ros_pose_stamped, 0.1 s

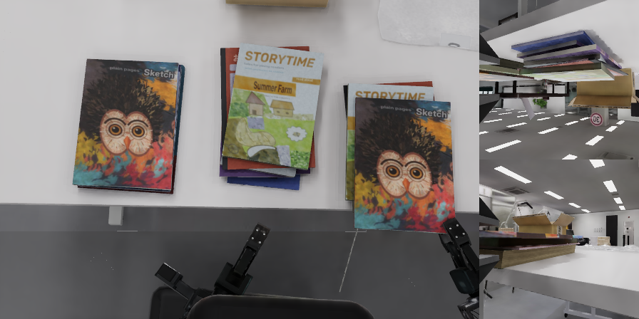R 289 -357 36, 88 48 -1, -1 -1 -100, 32. L 241 4 76, 91 -41 -8, 7 -5 100, 32. Camera 138 31 1152, 22 2 -98, 9 -100 0
right_pose: {position: {x: 0.2885, y: -0.3568, z: 0.0359}, orientation: {x: -0.613, y: 0.360, z: -0.361, w: 0.603}}
right_gripper: {position: 0.0315}
left_pose: {position: {x: 0.2410, y: 0.0036, z: 0.0760}, orientation: {x: 0.621, y: 0.395, z: 0.371, w: 0.567}}
left_gripper: {position: 0.0319}

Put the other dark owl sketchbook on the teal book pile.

right_pose: {position: {x: 0.2910, y: -0.3458, z: 0.0405}, orientation: {x: -0.608, y: 0.359, z: -0.366, w: 0.606}}
right_gripper: {position: 0.0313}
left_pose: {position: {x: 0.2353, y: 0.0171, z: 0.0724}, orientation: {x: 0.610, y: 0.400, z: 0.382, w: 0.568}}
left_gripper: {position: 0.0317}
